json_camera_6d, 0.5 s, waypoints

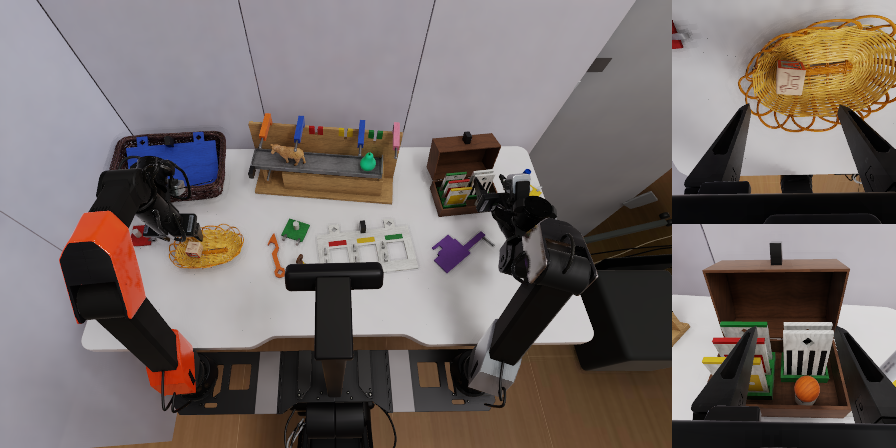R 390 -113 910, -13 -78 61, 99 -10 8, 63. L -359 33 844, 0 40 92, 100 -1 0, 74. Camera 855, 0 -50 -87
{"right": {"position": [0.390, -0.113, 0.910], "rotation": [0.006, -0.612, -0.791, 0.992, -0.098, 0.083], "gripper": 0.063}, "left": {"position": [-0.359, 0.033, 0.844], "rotation": [-0.011, -0.918, 0.395, 1.000, -0.010, 0.004], "gripper": 0.074}}

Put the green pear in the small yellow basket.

{"right": {"position": [0.390, -0.113, 0.910], "rotation": [0.006, -0.612, -0.791, 0.992, -0.098, 0.083], "gripper": 0.062}, "left": {"position": [-0.207, -0.027, 0.859], "rotation": [0.141, -0.984, -0.107, 0.979, 0.155, -0.131], "gripper": 0.081}}
